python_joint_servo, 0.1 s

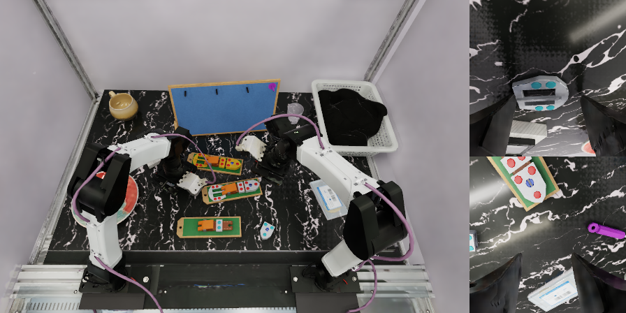R joints 25 93 74 -54 -10 -46, 298 -161 127, 19 28 -94, 94 -32 10, 54. L joints -24 114 75 -54 0 96, 332 195 15, -4 3 -100, -86 50 5, 73. Camera -124 -21 889, 54 -2 -84, 0 -100 2
right.servo_j([0.433, 1.618, 1.286, -0.942, -0.182, -0.799])
right.gripper.move(0.054)
left.servo_j([-0.425, 1.998, 1.312, -0.938, -0.007, 1.669])
left.gripper.move(0.073)

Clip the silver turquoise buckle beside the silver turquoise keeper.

left.servo_j([-0.403, 1.878, 1.346, -0.930, 0.028, 1.541])
left.gripper.move(0.074)
